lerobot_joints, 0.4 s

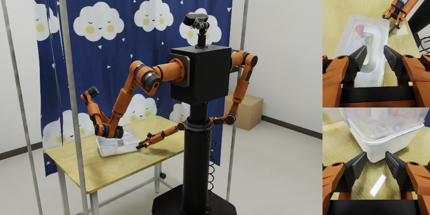R joints 97 -105 -120 -62 6 17 -17, 383 153 31, 66 56 -50, 64 -77 -1, 42. L joints -110 -73 106 -96 -58 101 70, 450 280 146, -9 -57 -82, -99 15 1, 41. Camera -1038 1140 935, 72 -60 -34, -64 -77 0
{"right_j1.pos": 96.5, "right_j2.pos": -105.1, "right_j3.pos": -120.4, "right_j4.pos": -62.1, "right_j5.pos": 6.1, "right_j6.pos": 16.9, "right_j7.pos": -17.4, "right_grip.pos": 58, "left_j1.pos": -109.8, "left_j2.pos": -73.2, "left_j3.pos": 106.0, "left_j4.pos": -96.3, "left_j5.pos": -57.7, "left_j6.pos": 101.4, "left_j7.pos": 70.2, "left_grip.pos": 56}

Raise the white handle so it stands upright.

{"right_j1.pos": 96.5, "right_j2.pos": -105.1, "right_j3.pos": -120.4, "right_j4.pos": -62.1, "right_j5.pos": 6.1, "right_j6.pos": 16.9, "right_j7.pos": -17.4, "right_grip.pos": 56, "left_j1.pos": -109.2, "left_j2.pos": -73.3, "left_j3.pos": 106.0, "left_j4.pos": -95.1, "left_j5.pos": -56.7, "left_j6.pos": 99.8, "left_j7.pos": 71.5, "left_grip.pos": 55}
